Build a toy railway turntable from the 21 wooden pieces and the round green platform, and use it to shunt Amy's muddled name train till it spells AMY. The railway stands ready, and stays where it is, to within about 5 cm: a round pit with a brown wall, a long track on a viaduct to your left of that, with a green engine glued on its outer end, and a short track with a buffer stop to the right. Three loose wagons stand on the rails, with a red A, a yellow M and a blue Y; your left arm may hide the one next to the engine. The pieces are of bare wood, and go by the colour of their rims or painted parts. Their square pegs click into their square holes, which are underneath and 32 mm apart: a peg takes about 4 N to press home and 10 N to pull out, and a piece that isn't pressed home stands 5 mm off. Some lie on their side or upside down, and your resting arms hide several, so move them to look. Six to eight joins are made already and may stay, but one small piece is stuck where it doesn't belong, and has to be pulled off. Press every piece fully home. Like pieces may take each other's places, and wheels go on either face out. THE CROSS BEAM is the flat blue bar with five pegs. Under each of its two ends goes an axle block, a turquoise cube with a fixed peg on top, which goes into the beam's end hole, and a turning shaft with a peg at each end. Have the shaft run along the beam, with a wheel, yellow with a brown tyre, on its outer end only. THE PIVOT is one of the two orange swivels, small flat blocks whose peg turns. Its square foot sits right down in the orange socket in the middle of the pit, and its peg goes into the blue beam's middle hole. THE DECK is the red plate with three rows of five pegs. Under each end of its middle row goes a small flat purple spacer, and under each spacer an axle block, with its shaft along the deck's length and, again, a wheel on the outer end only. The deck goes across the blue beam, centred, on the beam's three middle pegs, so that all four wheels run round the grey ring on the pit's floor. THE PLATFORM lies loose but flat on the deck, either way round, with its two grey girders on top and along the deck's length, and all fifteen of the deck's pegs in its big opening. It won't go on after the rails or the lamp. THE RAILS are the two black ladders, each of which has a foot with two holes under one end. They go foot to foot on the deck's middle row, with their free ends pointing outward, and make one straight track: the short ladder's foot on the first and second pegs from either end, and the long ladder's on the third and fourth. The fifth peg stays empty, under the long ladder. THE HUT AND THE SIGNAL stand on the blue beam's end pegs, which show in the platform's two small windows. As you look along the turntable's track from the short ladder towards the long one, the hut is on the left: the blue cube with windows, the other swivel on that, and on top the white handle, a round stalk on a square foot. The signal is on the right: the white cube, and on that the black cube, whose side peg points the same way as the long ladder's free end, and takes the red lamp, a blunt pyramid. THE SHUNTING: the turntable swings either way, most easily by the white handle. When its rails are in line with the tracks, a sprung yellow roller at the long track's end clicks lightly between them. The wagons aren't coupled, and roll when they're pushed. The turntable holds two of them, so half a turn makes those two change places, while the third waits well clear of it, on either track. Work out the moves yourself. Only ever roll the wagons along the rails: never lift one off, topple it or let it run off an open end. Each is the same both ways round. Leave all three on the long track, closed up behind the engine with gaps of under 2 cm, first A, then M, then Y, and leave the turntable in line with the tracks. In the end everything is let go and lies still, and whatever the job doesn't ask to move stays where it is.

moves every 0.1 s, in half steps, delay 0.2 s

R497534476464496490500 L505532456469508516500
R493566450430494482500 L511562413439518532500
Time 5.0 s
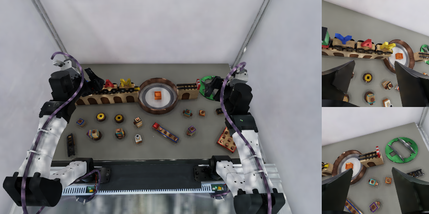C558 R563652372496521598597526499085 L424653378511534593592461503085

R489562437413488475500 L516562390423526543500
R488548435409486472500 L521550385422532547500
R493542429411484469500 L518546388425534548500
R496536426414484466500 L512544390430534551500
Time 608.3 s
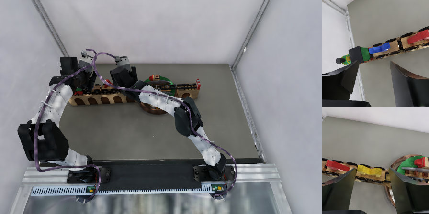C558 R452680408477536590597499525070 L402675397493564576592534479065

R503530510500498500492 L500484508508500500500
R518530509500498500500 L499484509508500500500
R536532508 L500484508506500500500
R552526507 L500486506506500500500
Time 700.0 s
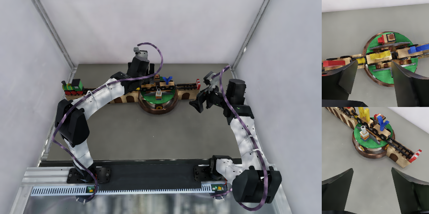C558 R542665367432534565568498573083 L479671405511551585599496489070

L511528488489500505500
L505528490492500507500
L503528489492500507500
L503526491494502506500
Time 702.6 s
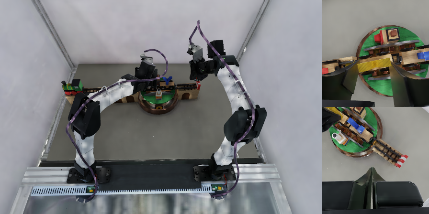C558 R537668400454573551576503565000 L482689411509558581599499489060

R459606542477498465500 L440466508508504498500
R473564515487498479500 L448466508508504498500
R485518505495498489500 L456468507508506498500
R495488497 L463466507510506497500
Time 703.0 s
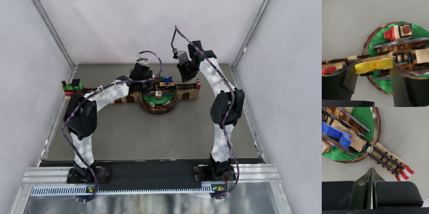C558 R530687409467586538575500566000 L474691411508560580600499490060

R497480497 L464466507510506497500
R496486495 L458466507510506497500
R496492493 L452466507510504497500
R496492493 L439466506510504497500
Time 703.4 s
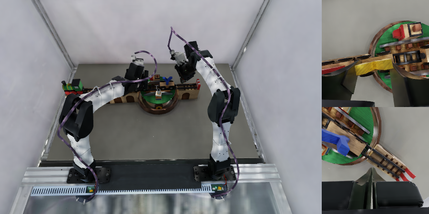C558 R530686409468586539575498566000 L470691410509560580599499490060

R496492493 L428466505510502499500
R494494495 L418466505510500499500
R494498495 L411466504510498499500
R497498497 L408466506510498499500
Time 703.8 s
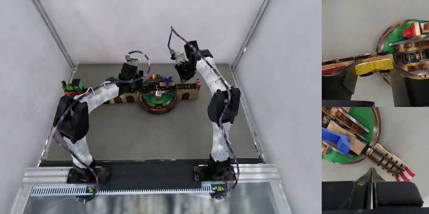C558 R530686408468587538575498566000 L461691409508560580600498491060

L408466506510498499500
L406466506511496501500
R501496502 L403466505511494501500
R501496502 L433466506513498500500
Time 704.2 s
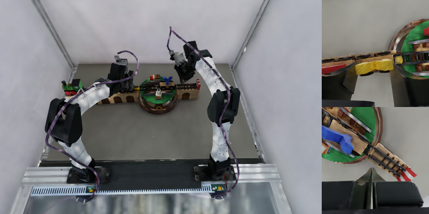C558 R530686408468587538575498566000 L448691409504561579600498496060

R501496502 L461468508513502500500
L484468509513506500500
L499468509512508498500
L500470506512508498500
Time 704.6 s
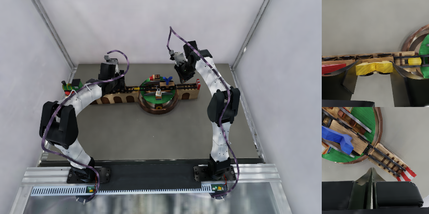C558 R530686408468587538575498566000 L439690409500561580600499500060

L502470506512508498500
L502472506510506499500
L500478506508504498500
L498488507
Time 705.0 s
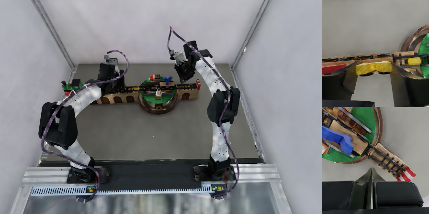C558 R530685408468587538575498566000 L439688409502558581600499498060

L497498503
hold
hold
hold
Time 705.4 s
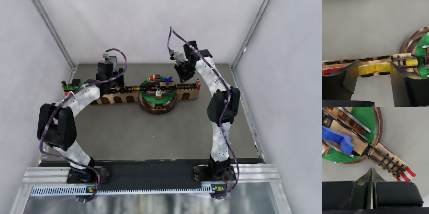C558 R530685408468587538575498566000 L439686409504556583600499497060

L477502499
L455502497
L438502496498496501500
L429502493499492503500
L435500493499492504500
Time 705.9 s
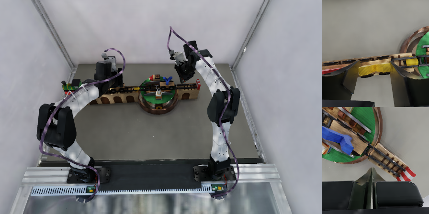C558 R530685408468587538575498566000 L435687409505557582600497496060

L445502492499494504500
L462504493
L473504494499496503500
L479504494
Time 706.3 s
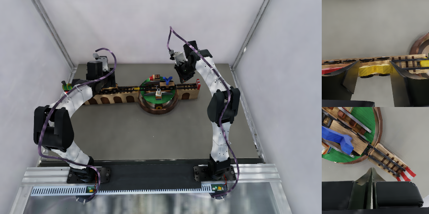C558 R530685408468587538575498566000 L426686409501557582600498500060

L484504495
L487504493
L488504495
L489506493499496503509
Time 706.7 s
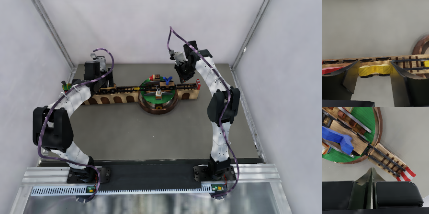C558 R530685408468587538575498566000 L425686409501557582600497500060

L489508491497496503509
L495498478495496504507
L503486468495498504500
L507472454492498502500
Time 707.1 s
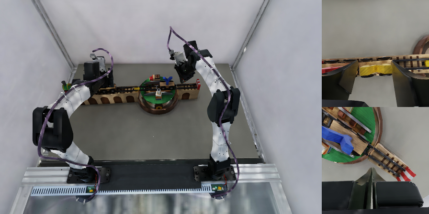C558 R530685408468587538575498566000 L424686409501557582600497501069

L508464443490498503500
L517462432489506504500
L527462425484514503500
L536450399485546500500
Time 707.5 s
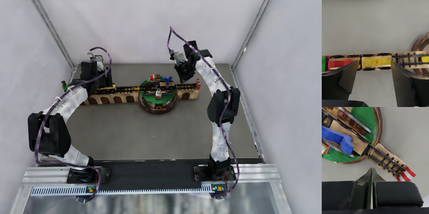C558 R530685408468587538575498566000 L424680403501556583600498501069

L542442372485576500500
L548434359498604494512
L547436355510616491512
L559454360524620484512
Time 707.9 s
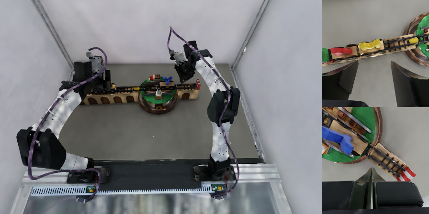C558 R530685408468587538575498566000 L428669389520557580597498477072

L574478360533622477500
L566518375524596476500
L549536395515570474500
L537532432504544480500
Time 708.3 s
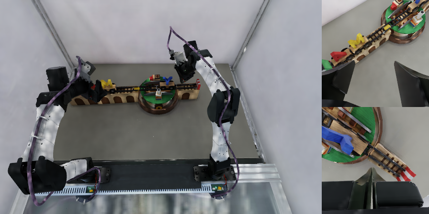C558 R530685408468587538575498566000 L431660371559541570576503435084

L531524457498528486500
L526514477495520489500
L522516483491514490500
L518518484489510491500
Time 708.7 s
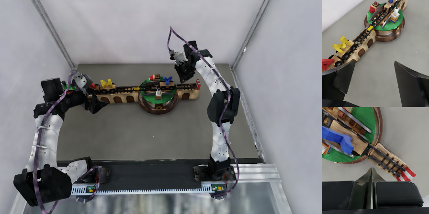C558 R530685408468587538575498566000 L434662365570534563565504424084

L514520485487508492500
L513518488487506493500
L508516491490504495500
L505512494492502496500
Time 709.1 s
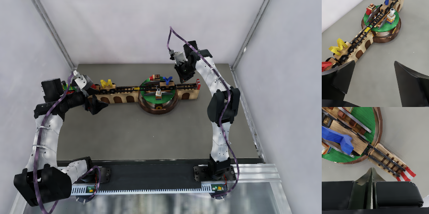C558 R530685408468587538575498566000 L435663364573533560563502422084

L501506497
hold
hold
hold
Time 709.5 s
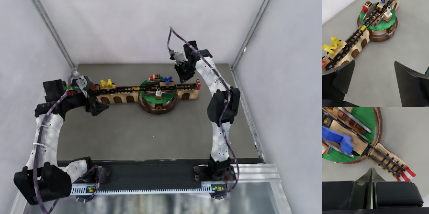C558 R530685408468587538575498566000 L436664363574534558562498422084

hold
R499514509504498501500
R495528518507498502500
R495542518507498502500
R495556512
R495554504500500500500
R494544502
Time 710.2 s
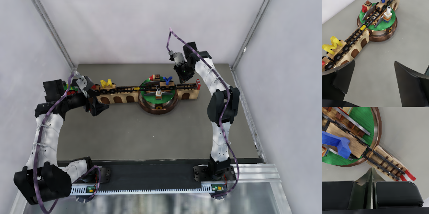C558 R529690410468586539574497567000 L436664363574534558562498422084

R490526501501500502500
R487522500
R482514497498502501500
R477516494
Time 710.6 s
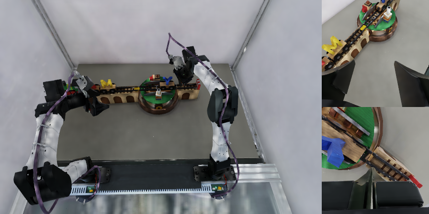C558 R529694410468586539574497567000 L436664363574534558562498422084

R469516493
R462516493
R459516496
R460514498
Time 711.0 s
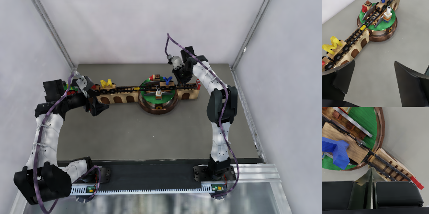C558 R526694409467586539574497568000 L436664363574534558562498422084

R458514500
R459518502497506499500
R458524500496506499500
R458526500496506499500
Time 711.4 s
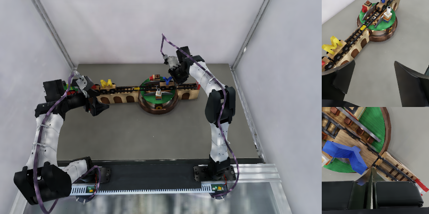C558 R521692409467586540573497568000 L436664363574534558562498422084

R458526498494506500500
R458526498496504499500
R466526498495504497500
R470526497495504497500
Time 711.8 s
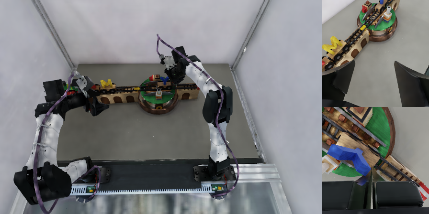C558 R516692409467586540574497568000 L436664363574534558562498422084

R473526500495504497500
R477526499496504499500
R475526499496504499500
R473526500
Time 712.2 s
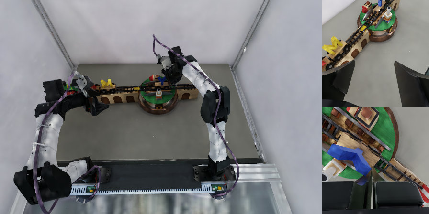C558 R513692408467586540573497568000 L436664363574534558562498422084

R473526502
R477526501
R484526501
R488526502
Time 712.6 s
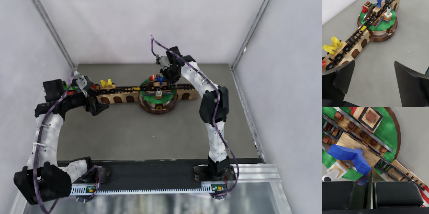C558 R511692408467586540573497568000 L436664363574534558562498422084

R488526502
R488526502
R490526501
R492524500
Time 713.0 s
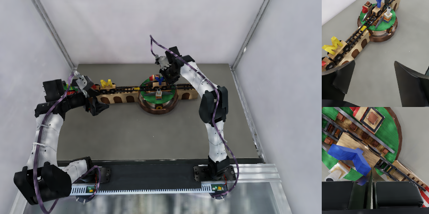C558 R510692408467586540574497567000 L436664363574534558562498422084

R498524501
R503524501
R504524501
R506522500494500495500
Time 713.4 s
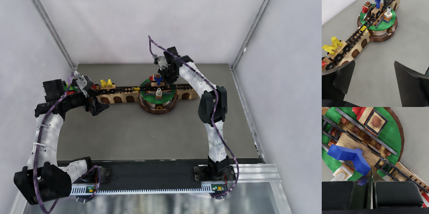C558 R508692408466585540574498567000 L436664363574534558562498422084

R508522498494500495500
R509522495494500495500
R509518489492498496500
R508500487
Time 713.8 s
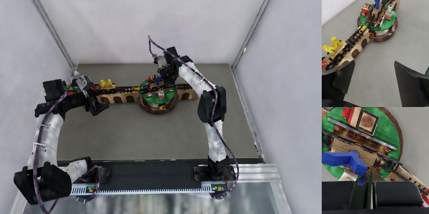C558 R508695410467585540575497567000 L436664363574534558562498422084

R505476490
R503474491
R503474491
R503474491
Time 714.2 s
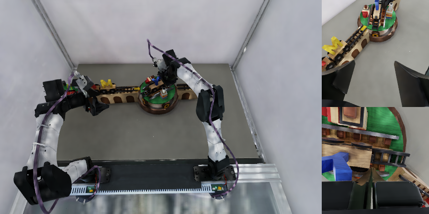C558 R509699409470587538575497566000 L436664363574534558562498422084

R502474493
R501478497
R499482503
R496490508
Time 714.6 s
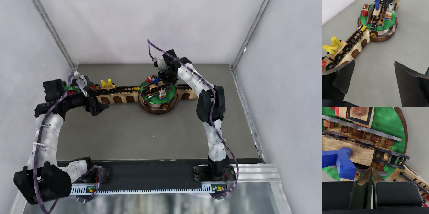C558 R509697407469588536574498567000 L436664363574534558562498422084

R496496508
R496500508
R496500508
R501490497500500500500
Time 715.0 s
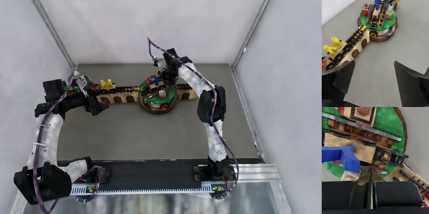C558 R509696407468587537574498568000 L436664363574534558562498422084

R508480487497500499500
R511456488500502500500
R512432490503502501500
R499396504523506512514
R487368519540510521506
R484370501552516532523
R480384489558520539515
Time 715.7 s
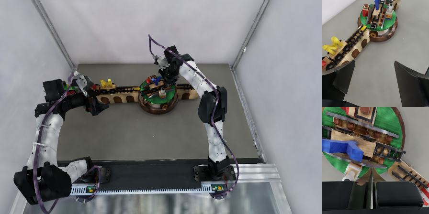C558 R510687406466585541574497567009 L436664363574534558562498422084

R483432459558522545534
R476460449560522551520
R483514438549518543515
R489544443541514538500
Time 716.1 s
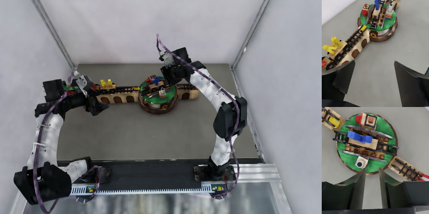C558 R511677395456567560578495562041 L436664363574534558562498422084

R488524481532512528500
R486502509523512520500
R481470533520512517500
R485470532516510512500
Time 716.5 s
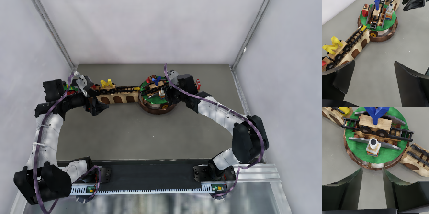C558 R511686383451555568580498560042 L436664363574534558562498422084

R489484520509508508500
R492492515506508505500
R493498511503506503500
R496504508
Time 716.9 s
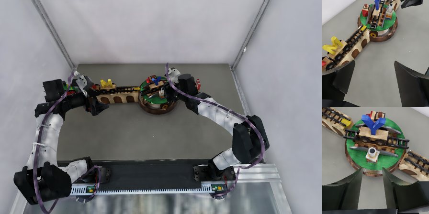C558 R510682386450548573582498558042 L436664363574534558562498422084

R500508506
R501512504
R500514500
R500510500
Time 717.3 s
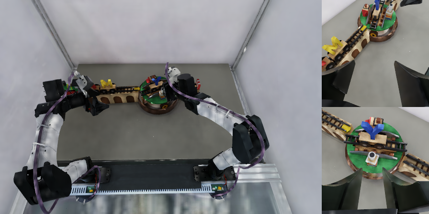C558 R509681387451546574583498556042 L436664363574534558562498422084

R501504497
hold
hold
R490506514
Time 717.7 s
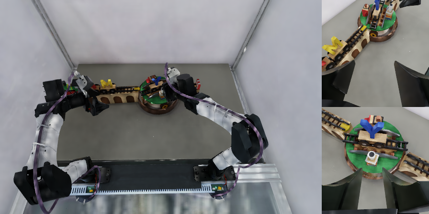C558 R509682388451547574583498556042 L436664363574534558562498422084

R479510527502498499500
R474512537
R471500541507498502500
R472478538510498505500
R473468536513498507500
R477468532513498507500
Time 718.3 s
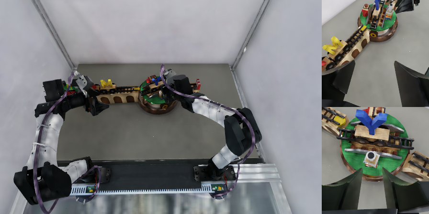C558 R507690391453551572583498556042 L436664363574534558562498422084

R479472525510498505500
R482476522508498504500
R480478523508498504500
R481478525508498504500
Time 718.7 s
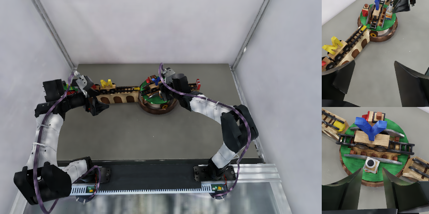C558 R505690393453550572583498556042 L436664363574534558562498422084

R481478520508498504500
R484476515508498504500
R487472512508498504500
R489472512508498504492
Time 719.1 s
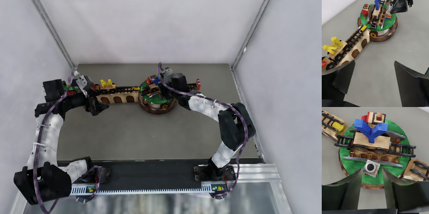C558 R504691395452550572583498556042 L436664363574534558562498422084

R489472512508498504492
R489472512508498504494
R491474511507498502500
R492482507
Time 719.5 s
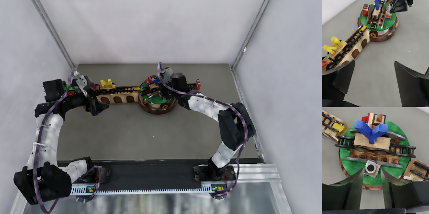C558 R504690396452549573583498556035 L436664363574534558562498422084

R494494502
R497502499500500500492
R501506497499500498492
R502504499499500498493
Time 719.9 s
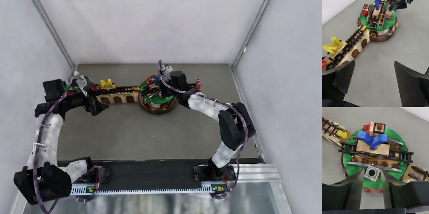C558 R502687397451547574583498556033 L436664363574534558562498422084

R502504499
R502504499
R502504499
R502504499500500500480
R504504499500500500480
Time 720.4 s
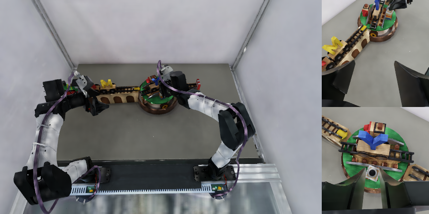C558 R502687397451547574583498556027 L436664363574534558562498422084

R502504499500500500478
R502502499500500500483
R502502499500500500483
R502502499500500500483
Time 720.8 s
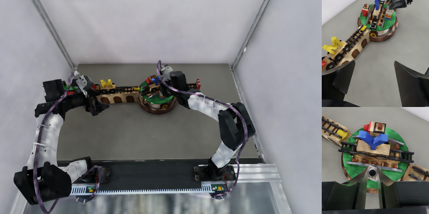C558 R502687397451547574582497556018 L436664363574534558562498422084

R502502499
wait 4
R502504499
hold
hold
hold
R502502499
R501504497
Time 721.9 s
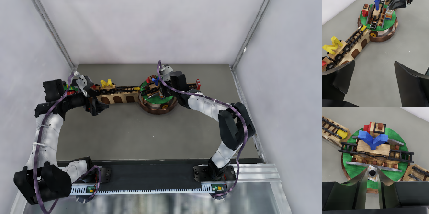C558 R502687397451546574582497556018 L436664363574534558562498422084

R501504497497502499490
R501506497
R499506498497504499490
R497506497497506499490
R492506496497510499490
R487506493497512499490
R483506493497512499490
R481506493496510501490
